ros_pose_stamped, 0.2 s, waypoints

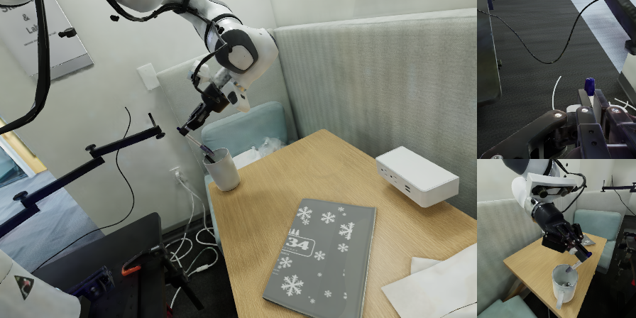R 361 371 241, -87 30 -39, 32 95 1, 8. Camera 375 -363 472, 11 87 -48, 87 -32 -37
pose: {position: {x: 0.3608, y: 0.3712, z: 0.2415}, orientation: {x: -0.133, y: -0.822, z: -0.096, w: 0.545}}
gripper: {position: 0.0085}

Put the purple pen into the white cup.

pose: {position: {x: 0.3839, y: 0.3686, z: 0.2090}, orientation: {x: -0.142, y: -0.807, z: -0.098, w: 0.564}}
gripper: {position: 0.0002}
